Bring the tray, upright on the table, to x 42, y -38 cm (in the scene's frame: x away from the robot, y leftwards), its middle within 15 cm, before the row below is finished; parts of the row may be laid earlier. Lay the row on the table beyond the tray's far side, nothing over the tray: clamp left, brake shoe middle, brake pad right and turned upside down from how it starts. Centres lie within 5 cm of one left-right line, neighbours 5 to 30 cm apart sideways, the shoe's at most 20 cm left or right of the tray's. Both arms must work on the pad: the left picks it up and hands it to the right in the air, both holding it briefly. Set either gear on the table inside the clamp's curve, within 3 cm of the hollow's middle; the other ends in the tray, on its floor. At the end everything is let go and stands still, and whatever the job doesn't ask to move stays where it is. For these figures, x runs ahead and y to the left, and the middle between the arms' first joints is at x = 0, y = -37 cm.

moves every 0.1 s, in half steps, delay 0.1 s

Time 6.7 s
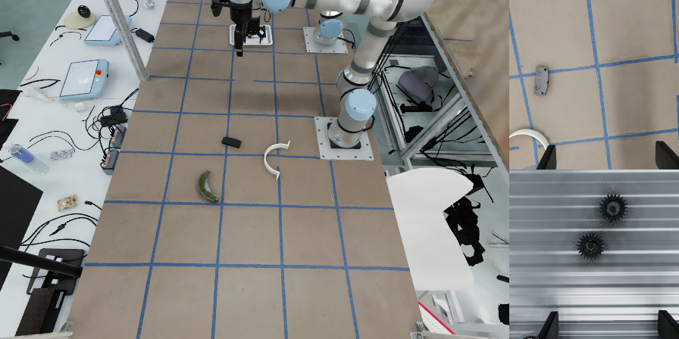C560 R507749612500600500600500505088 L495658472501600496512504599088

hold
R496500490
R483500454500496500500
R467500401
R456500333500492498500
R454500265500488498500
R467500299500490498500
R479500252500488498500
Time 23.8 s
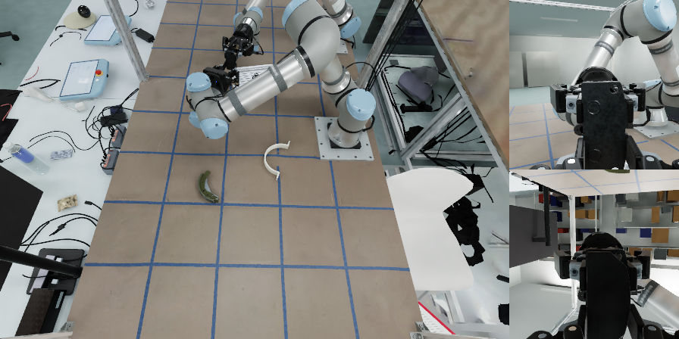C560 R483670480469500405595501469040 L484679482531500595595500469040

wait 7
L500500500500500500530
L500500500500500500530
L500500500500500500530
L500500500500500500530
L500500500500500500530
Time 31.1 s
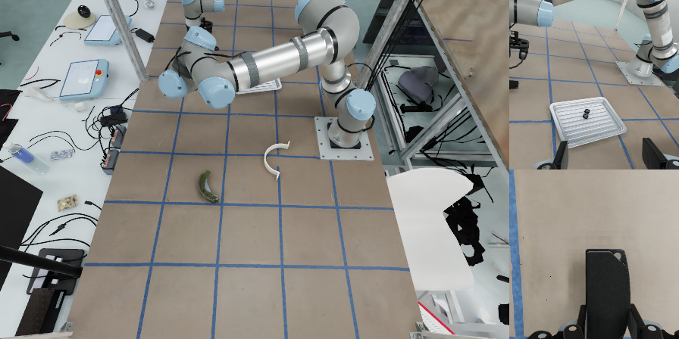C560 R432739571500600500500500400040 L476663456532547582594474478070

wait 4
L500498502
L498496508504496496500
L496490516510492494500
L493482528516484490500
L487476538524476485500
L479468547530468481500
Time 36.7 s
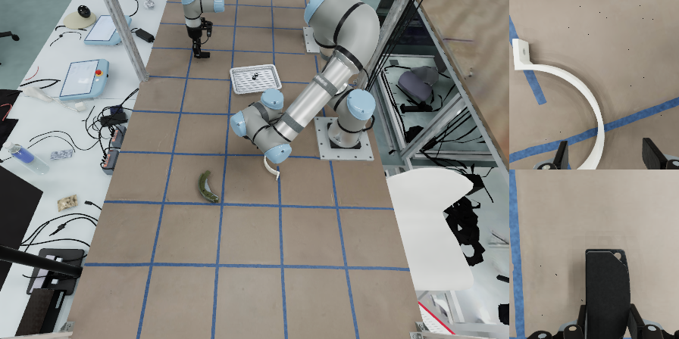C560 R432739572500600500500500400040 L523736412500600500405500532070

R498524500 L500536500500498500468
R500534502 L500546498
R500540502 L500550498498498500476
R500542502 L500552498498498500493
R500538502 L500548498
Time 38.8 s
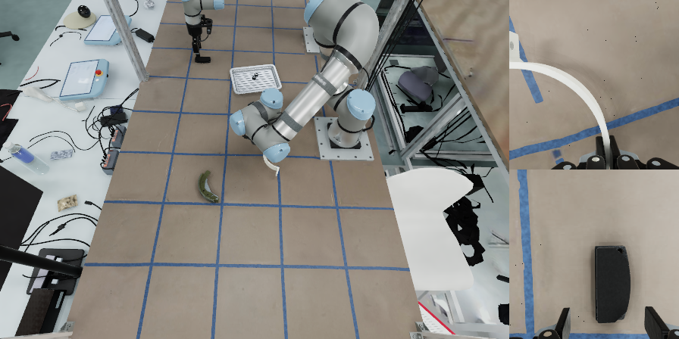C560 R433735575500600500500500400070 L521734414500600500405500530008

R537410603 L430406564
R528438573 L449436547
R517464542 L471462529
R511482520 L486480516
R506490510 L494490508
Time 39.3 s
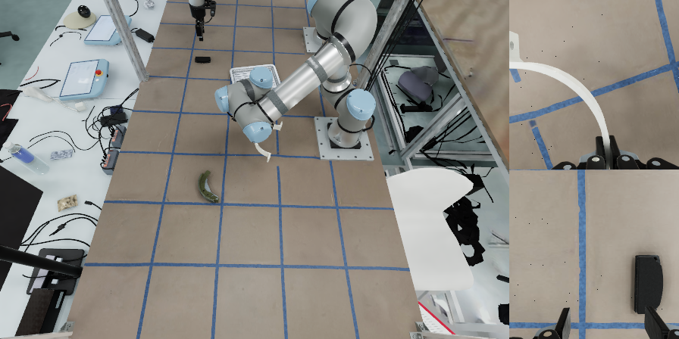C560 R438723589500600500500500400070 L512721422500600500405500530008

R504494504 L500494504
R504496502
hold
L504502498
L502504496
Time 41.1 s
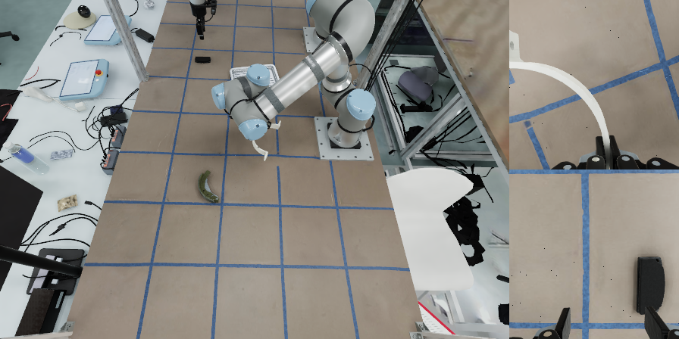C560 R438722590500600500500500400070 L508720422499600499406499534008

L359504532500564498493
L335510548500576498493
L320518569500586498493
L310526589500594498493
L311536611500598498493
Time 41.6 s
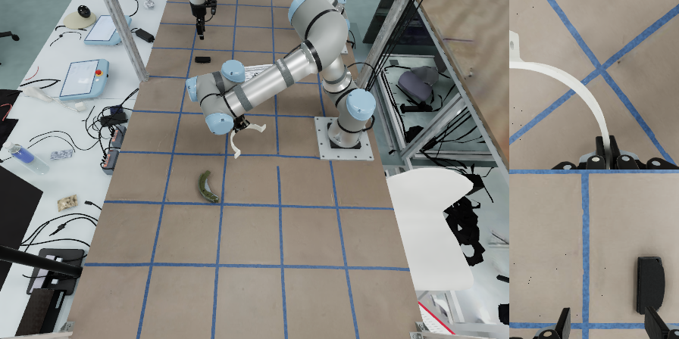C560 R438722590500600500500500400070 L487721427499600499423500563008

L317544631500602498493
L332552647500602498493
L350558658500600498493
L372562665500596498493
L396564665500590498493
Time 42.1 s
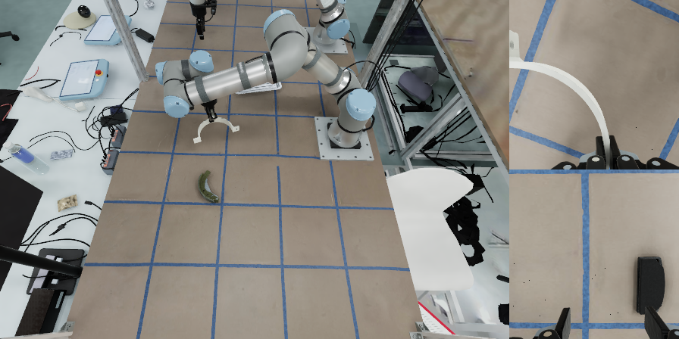C560 R438722590500600500500500400070 L459727446499600500464500593008

L420562656500582498493
L442558640500572498493
L459550617500558498493
L474538587500542498493
L487526556500528498493
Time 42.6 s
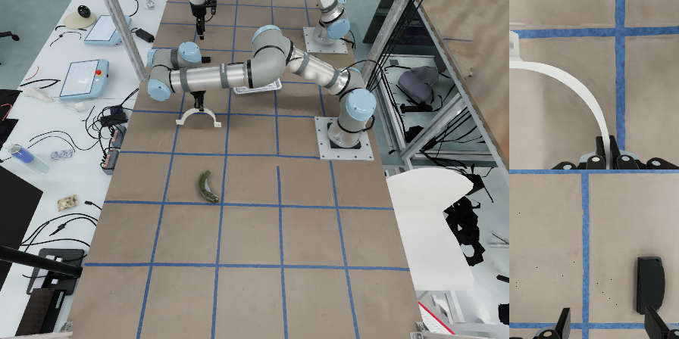C560 R438722590500600500500500400070 L446735468499600500505500600008

L495516532500516498493
L500510516500508498493
L502506508
L504506504
L504504504
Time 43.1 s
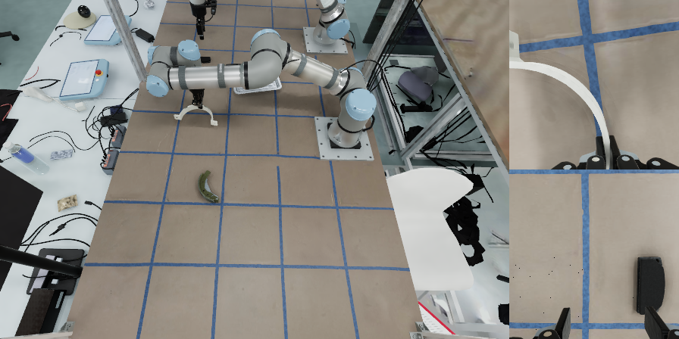C560 R438722590500600500500500400070 L445737473499600500514500599008

L504504502
L502502502
hold
hold
hold
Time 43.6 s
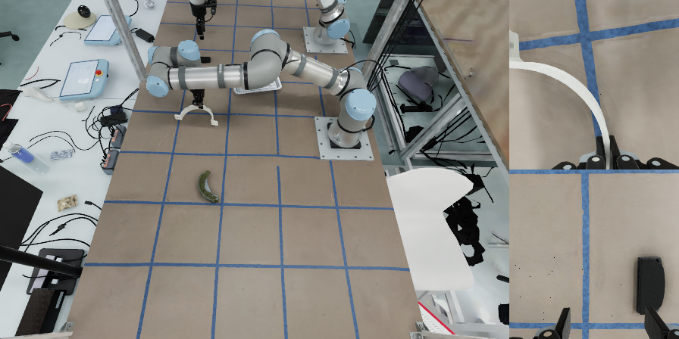C560 R438722590500600500500500400070 L445738474500600500514500599008

L500512498
L500524498
L500536498
L498544498
L498546498
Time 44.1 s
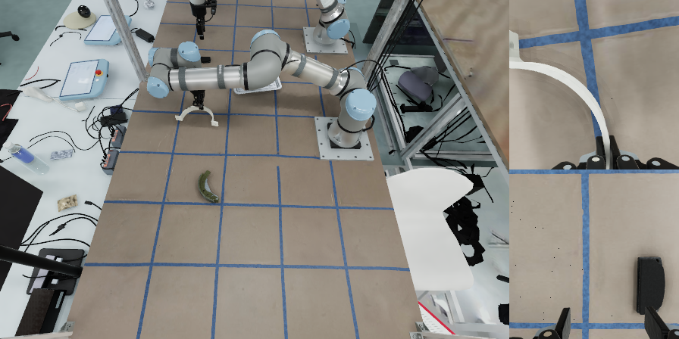C560 R438722590500600500500500400070 L446740474500600500514500599007

L498536500
L498526500
L498516500500500500540
L498508498500500500540
L498460498500500500540
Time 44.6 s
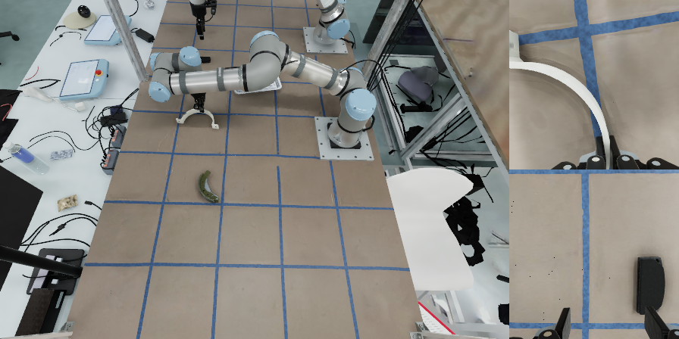C560 R438722590500600500500500400070 L446745474500600500514500599007

L496412498500500502540
L518382484502516504540
L539364467506532510540
L562364438508546512524
L580374416510556516522
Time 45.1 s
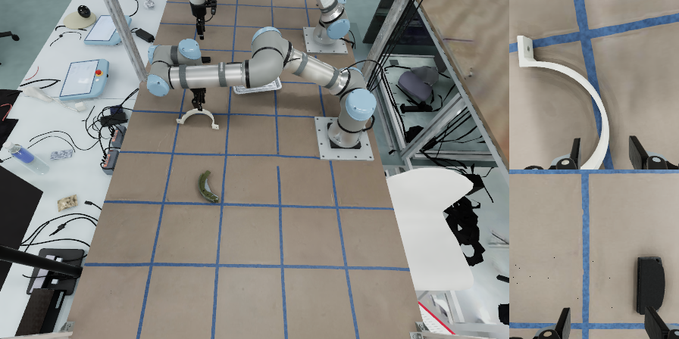C560 R438722590500600500500500400070 L447734472499600501519499598049

L566406428508546514520
L549436447506532510509
L529462469502518506500
L516480486502510504500
L506488492
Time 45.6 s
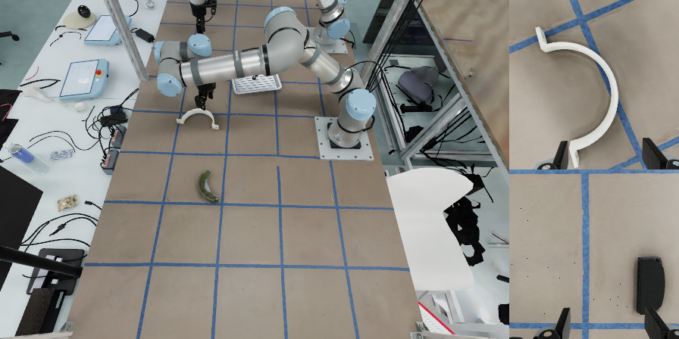C560 R438722590500600500500500400070 L455721463495600505539497592070

L502492496
L500494498
L500496500
hold
hold
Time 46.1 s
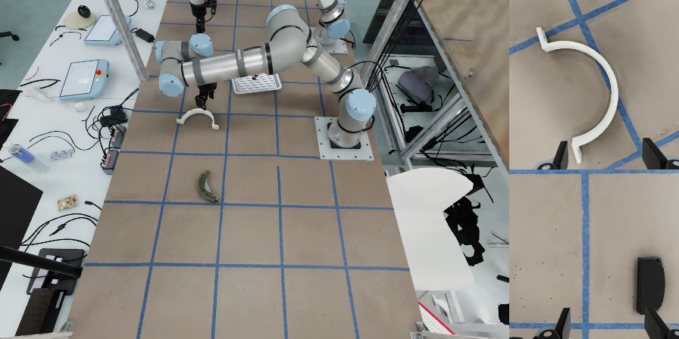C560 R438722590500600500500500400070 L456720462494600506541497591070

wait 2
L498502496
L493506478500504500500
L487510452502508500500
L482518416502516498500
L477522383504522498500
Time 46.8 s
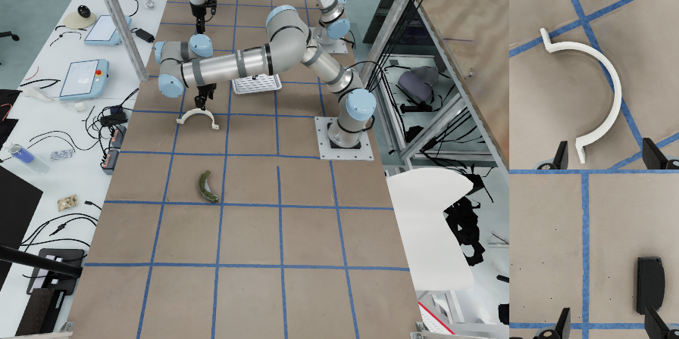C560 R438722590500600500500500400070 L455720460493600506542497591070

L476528351506528500500
L475532321508532500500
L481536296508536502500
L488540276510540504500
L498542262510542508500
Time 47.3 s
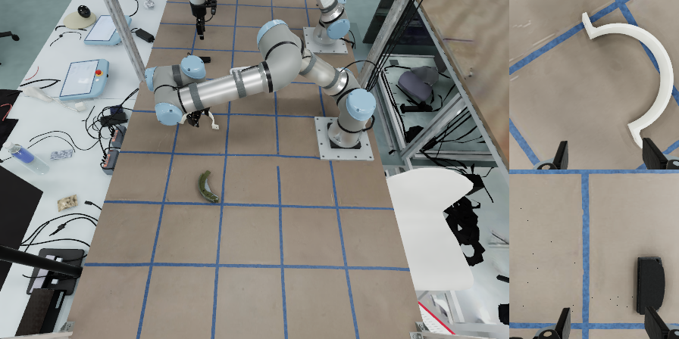C560 R438722590500600500500500400070 L451724437494599510555495584070

L507542254510544510500
L519542251510544512500
L532542255508542514500
L542540265508540514500
L548538281506538514500
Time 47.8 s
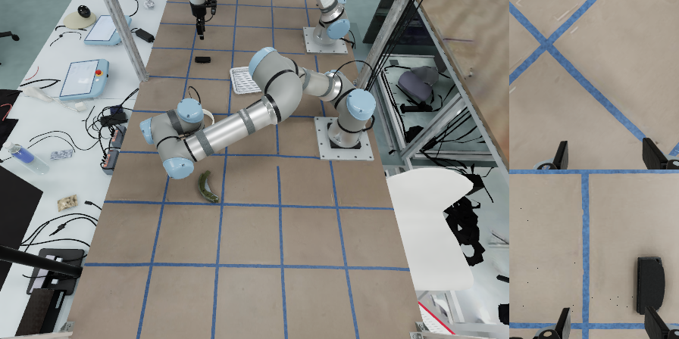C560 R438722590500600500500500400070 L452729401491598516572495569070

L551534303506534514500
L550530331504530512500
L544524363504524510500
L535520401502518508500
L526514437502512506500
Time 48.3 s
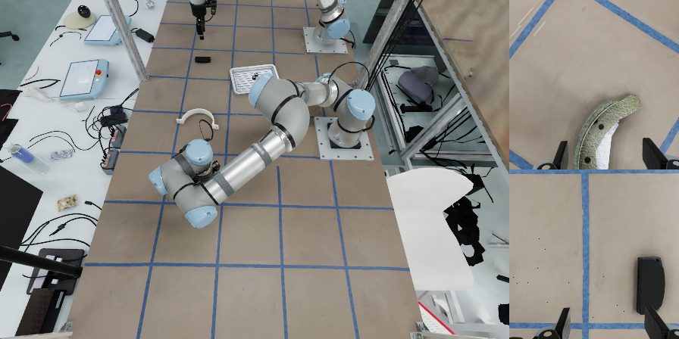C560 R438722590500600500500500400070 L458734372487597521583499556070

L517508466502506502500
L510506484
L506504492
L504504498
L504504500
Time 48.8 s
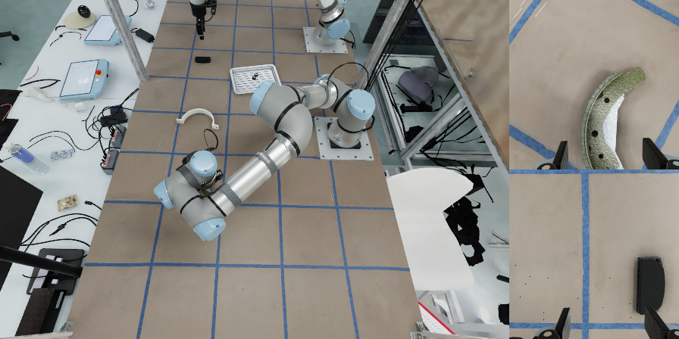C560 R438722590500600500500500400070 L461735366486597522585500553070

L504502500
hold
hold
hold
hold
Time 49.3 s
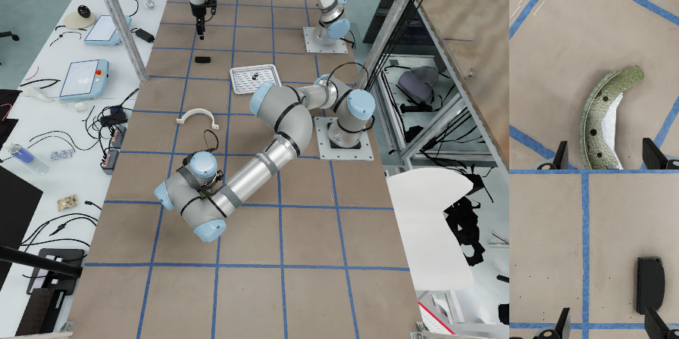C560 R438722590500600500500500400070 L461735366487597522585499553070

hold
L494512504500510502500
L492522508500518502500
L488530510500524502500
L486536512500520500500
L486540514500514500500
L486544514500508500500
L488546512
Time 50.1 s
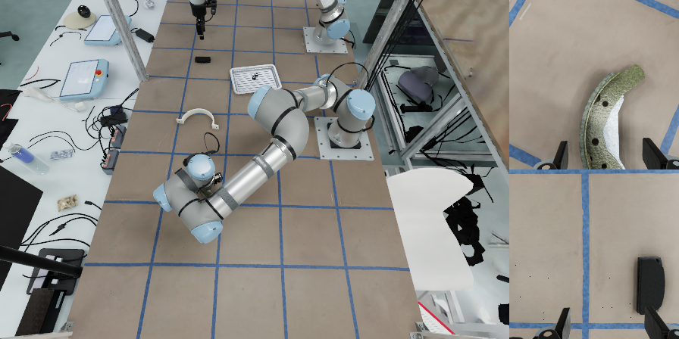C560 R438722590500600500500500400070 L460739367488596524589500545070

L486548512
L486542510
L490530508
L492520504
L496512502498500500460
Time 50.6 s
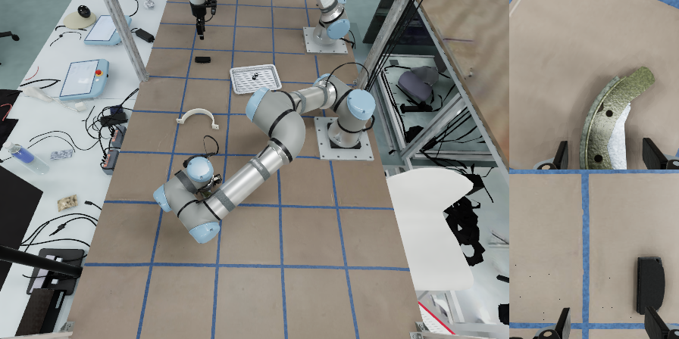C560 R438722590500600500500500400070 L459746369489596524590499544070

L496506500498500500460
L496504500498500500460
hold
L498502500500500500460
L498500498500500502460
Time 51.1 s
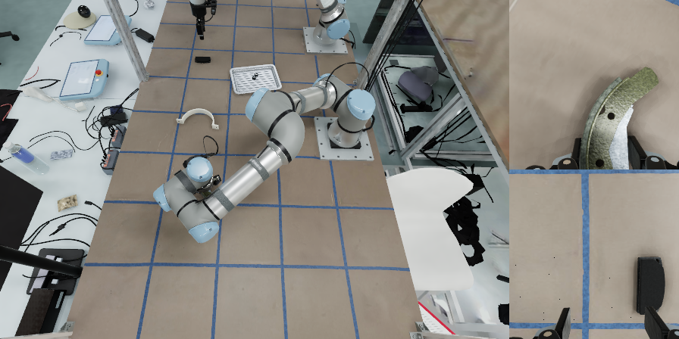C560 R438722590500600500500500400070 L458747370489597524590499544044

L498500500500500500460
L500500500500500500460
L500500500500500500460
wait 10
L500454500
L500410500
L515382522500484500490
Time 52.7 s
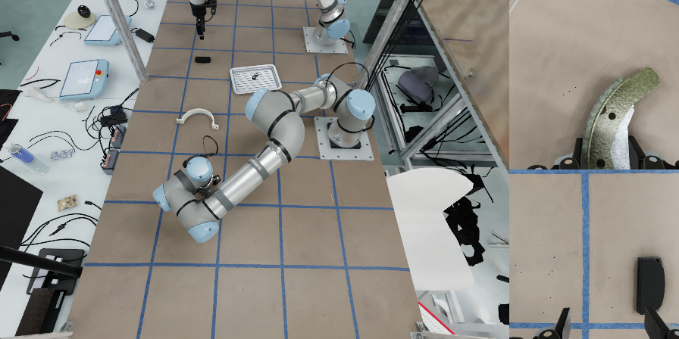C560 R438722590500600500500500400070 L458746369489597523590500544043

L531362543500468500490
L546366577500452500490
L557374603500442502490
L546406589500452502490
L534436567500466502490
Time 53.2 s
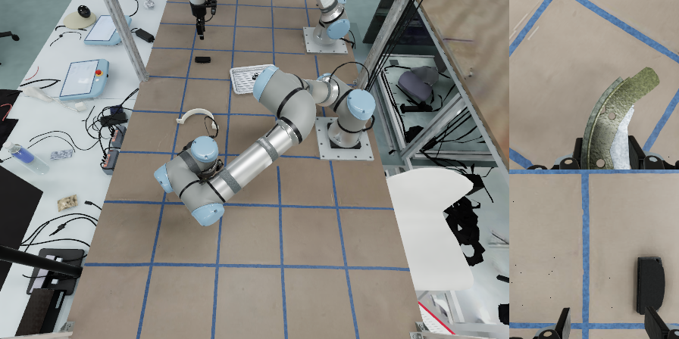C560 R438722590500600500500500400070 L462728377486597521581500558043

L521462539500480500490
L511478522500490500490
L506488510
L504492504
hold
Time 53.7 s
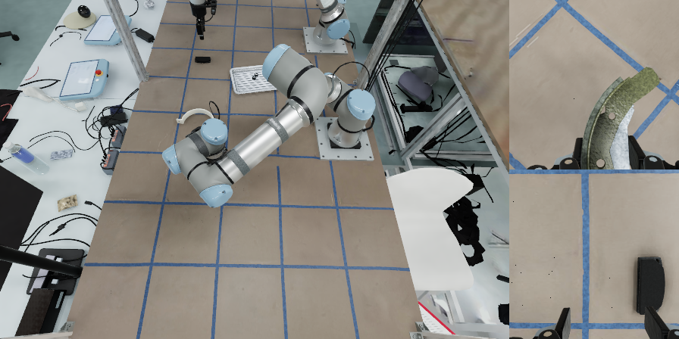C560 R438722590500600500500500400070 L466722383483597519574500568043

hold
L498502496
L498502496
L498502496
L500504498
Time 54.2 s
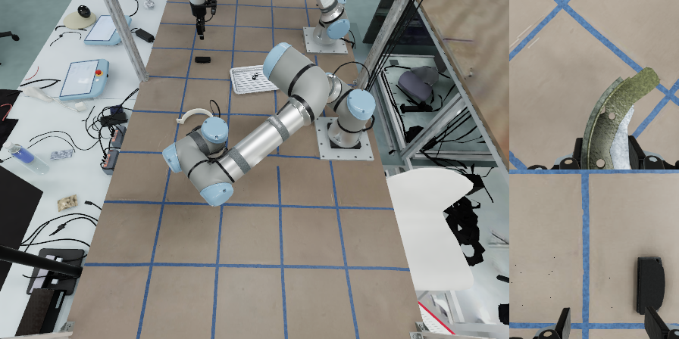C560 R438722590500600500500500400070 L465721383482597519574500568043

L502504500
hold
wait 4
L496502506
L487504520500498500490
L469508545500494498490
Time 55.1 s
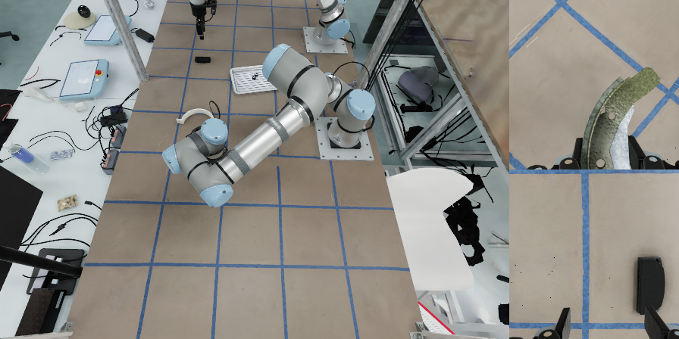C560 R438722590500600500500500400070 L466722383483597519574500568043

L452514575498490496490
L433520608496486496490
L418526642496482494490
L407532675494478494490
L401536705494474496490
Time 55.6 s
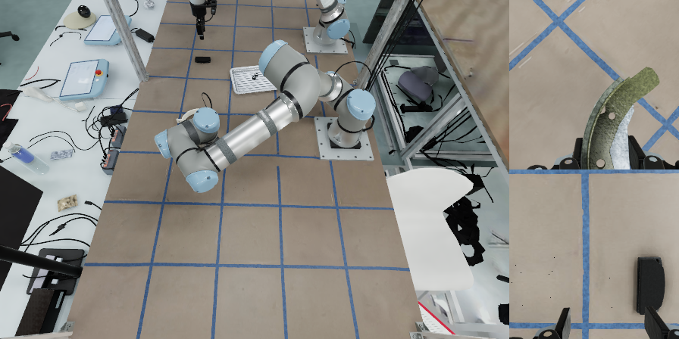C560 R438722590500600500500500400070 L459724396485597517570498572043

L402538733494472496490
L425530686496478498490
L429530704496476500490
L436532724496474502490
L439534756496470502490
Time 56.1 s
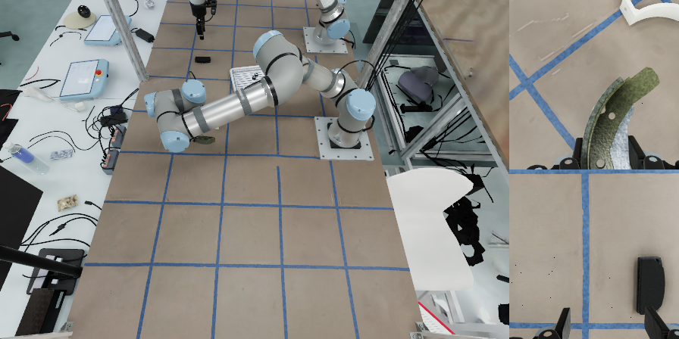C560 R438722590500600500500500400070 L446729426485598513560499580043

L454528709498476504490
L462528725498476504490
L472528735500474506490
L481530755500472506490
L489524704500478506490
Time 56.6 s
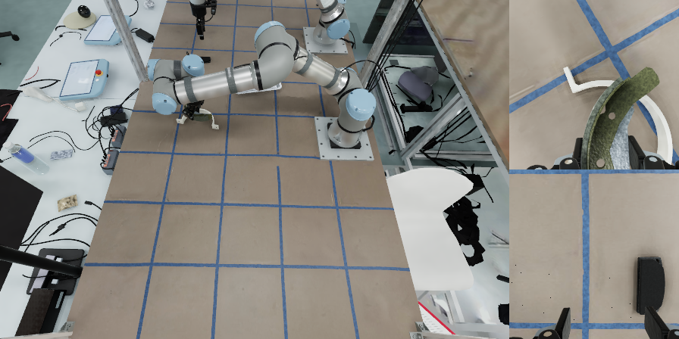C560 R438722590500600500500500400070 L440733457483598510549500587043

L497524706502478506490
L505522702502480508490
L511522702504480508490
L517520692504480508490
L518516664504484506490
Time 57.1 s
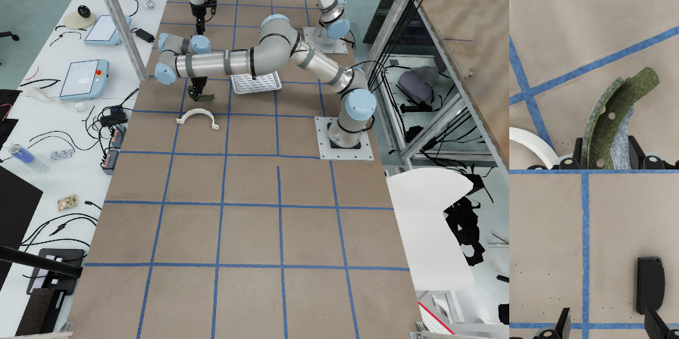C560 R438722590500600500500500400070 L439737492479597508537501593043

L515512622504488506490
L510508580502492504490
L503504548
L501502526
L498500514
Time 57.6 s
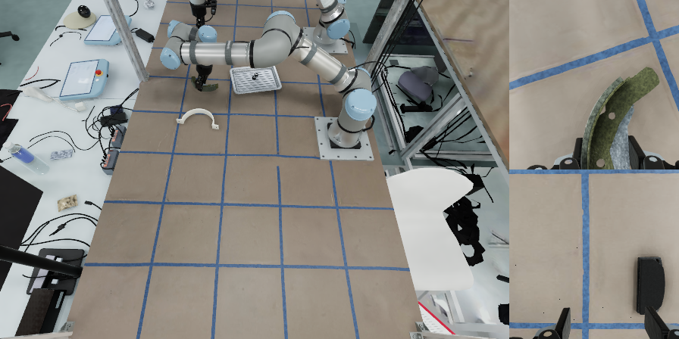C560 R438722590500600500500500400070 L442739509476597508531500595043

L498500508
L496500504
L496500502
hold
hold
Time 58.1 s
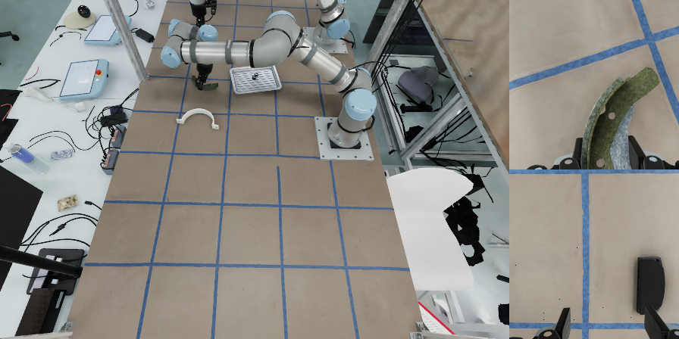C560 R438722590500600500500500400070 L442739510476597508531500595043

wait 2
L498512500
L496522502
L492534502
L490540502
L490542504
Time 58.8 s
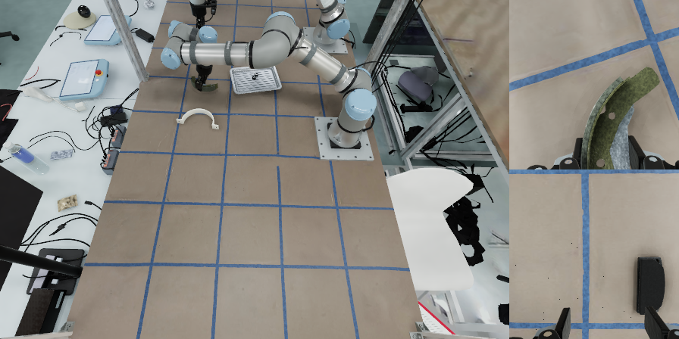C560 R438722590500600500500500400070 L441741511476597508531500595043

L492534502
L496522502
L498512502500500500527
L500506502500500500527
L512460498500500500527
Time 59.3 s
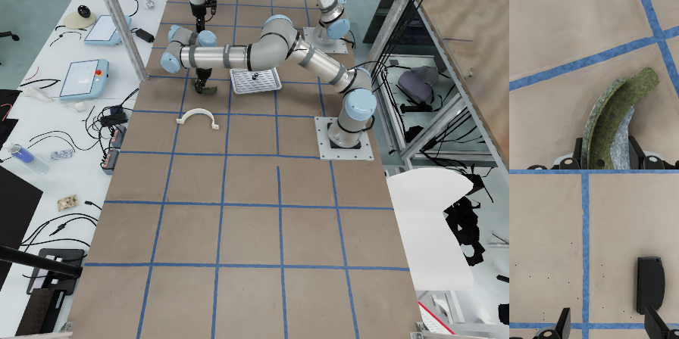C560 R438722590500600500500500400070 L440746511476597508531500595043

L522414493500500500527
L552388503498488490527
L578372512497474478511
L570400512497476478500
L554430511498480482500
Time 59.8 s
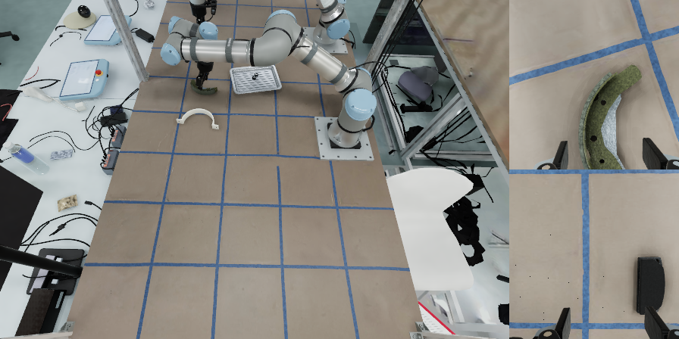C560 R438722590500600500500500400070 L444735511478597507527500596070

L534458505498488490500
L518476504498494494500
L510486502
L506490500
L504494500
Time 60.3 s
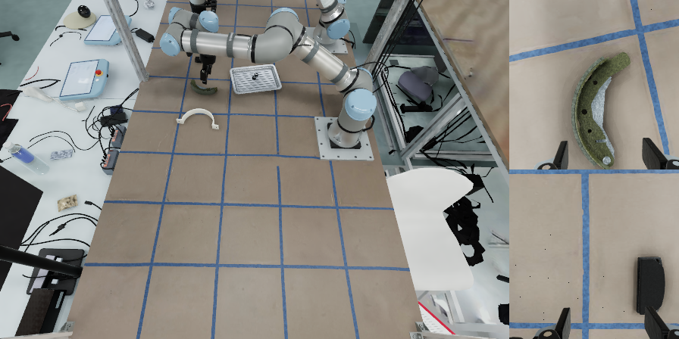C560 R438722590500600500500500400070 L449729512484599504521499598069

hold
hold
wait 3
L500502502502498500500
L508504508502494500500
L518504516504486498500
